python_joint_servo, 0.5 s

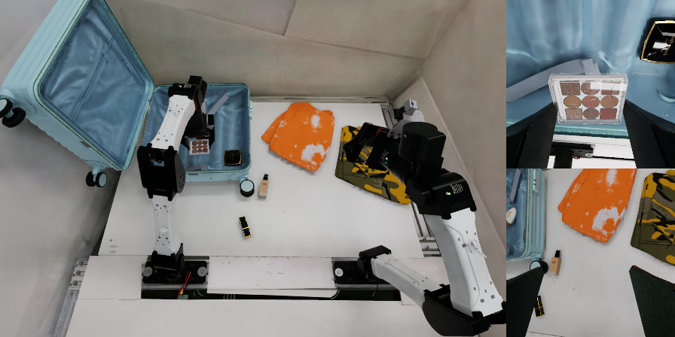R joints 17 54 79 -53 6 23, 252 -235 353, 87 16 -46, 1 -95 -31, 95. L joints -9 125 123 -81 -4 -14, 411 252 146, 14 6 -99, 11 -99 -5, 70. Camera -168 52 955, 51 1 -86, 0 -100 0
right.servo_j([0.292, 0.936, 1.386, -0.926, 0.102, 0.409])
right.gripper.move(0.095)
left.servo_j([-0.149, 2.173, 2.151, -1.412, -0.074, -0.241])
left.gripper.move(0.070)

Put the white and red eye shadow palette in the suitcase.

left.servo_j([-0.102, 2.331, 2.068, -1.151, -0.019, -0.109])
left.gripper.move(0.029)
